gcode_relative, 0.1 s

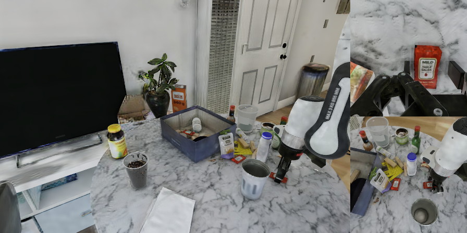R 397 -91 15, 7 1 -100, -16 99 0, 57. Camera 268 608 587, 65 -62 -45, -70 -71 -2

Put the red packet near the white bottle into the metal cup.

G91 G1 X0.3 Y-0.1 Z-0.5 A0.0 B0.0 C0.0 S57.0
